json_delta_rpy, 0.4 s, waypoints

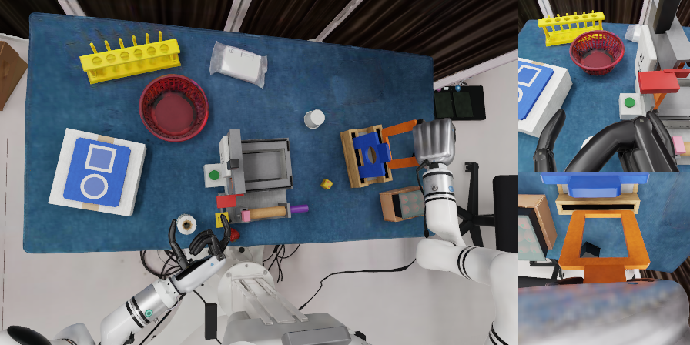R 482 -362 232, 12 -47 -87, 98 20 2, 49, tips -13 92 125, -29 132 148, -26 72 85, -38 80 64, -56 81 57. L 291 197 213, 76 8 -64, 10 -99 0, 92, tips 31 76 130, 46 158 137, 41 79 83, 54 82 67, 68 86 54. Camera 348 258 949, 6 -25 -97, 0 -97 25

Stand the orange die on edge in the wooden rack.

{"right": {"position": {"x": -6.5, "y": 0.3, "z": -4.2}, "rotation": {"roll": -0.7, "pitch": 0.6, "yaw": -0.1}, "grip": 0.25, "thumb": {"thumb_x": -0.2, "thumb_y": -0.6, "thumb_z": 0.6}, "index": {"index_x": 0.0, "index_y": -0.7, "index_z": -0.1}}, "left": {"position": {"x": 0.0, "y": 0.0, "z": 0.1}, "grip": 1.00, "thumb": {"thumb_x": -0.2, "thumb_y": 0.8, "thumb_z": -0.5}, "index": {"index_x": 0.0, "index_y": -0.1, "index_z": 0.0}}}
